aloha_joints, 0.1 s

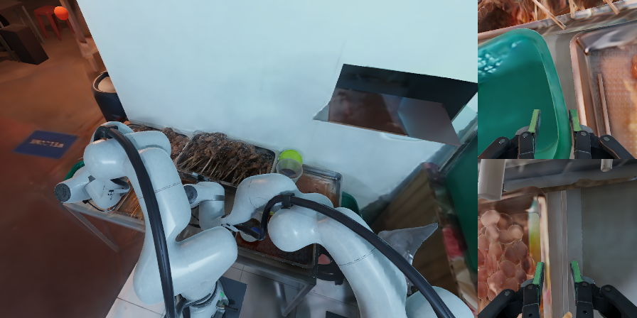R joints 49 72 24 -65 -70 147 113, 374 482 48, 41 28 -87, 2 -96 -29, 37. L joints 44 52 28 -100 -99 134 149, 326 888 74, 62 18 -77, -1 -97 -25, 40. Camera -154 82 1055, 63 19 -75, 29 -96 0
[0.768, 0.908, 0.485, -1.747, -1.719, 2.345, 2.598, 0.44, 0.858, 1.253, 0.418, -1.135, -1.224, 2.561, 1.976, 0.41]

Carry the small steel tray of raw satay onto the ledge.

[0.751, 0.808, 0.511, -1.835, -1.662, 2.339, 2.557, 0.45, 0.886, 1.348, 0.423, -0.995, -1.215, 2.554, 1.927, 0.41]
